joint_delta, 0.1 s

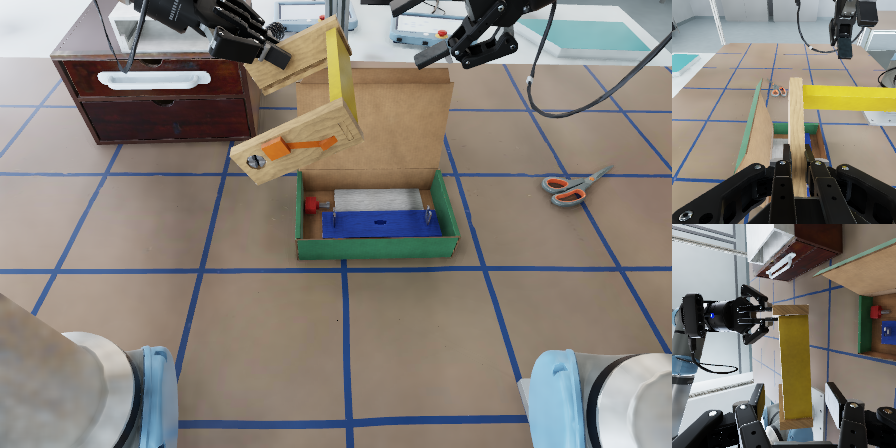R joints 82 -112 117 -86 -33 -13, 360 -61 379, 2 85 -53, 1 -53 -85, 62. L joints -79 -83 -114 -88 33 107, 444 89 313, 1 -85 -53, -100 -1 0, 15. Camera -78 32 577, 65 -3 -76, -2 -100 2

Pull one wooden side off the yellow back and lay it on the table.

R507510511501519495503 L497493506489498512485
